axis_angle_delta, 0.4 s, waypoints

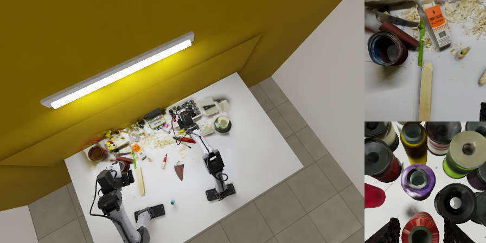R 562 -132 57, 55 12 -82, 21 -98 0, 36. L 277 288 297, 44 -4 -90, 0 -100 4, 94. Camera 205 -34 1314, 26 -7 -96, -27 -96 0

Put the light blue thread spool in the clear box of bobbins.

right position: -3.6 1.3 8.6; rotation: 0.18 -0.84 0.51 9.4; gripper: 3.5
left position: 0.0 0.0 0.0
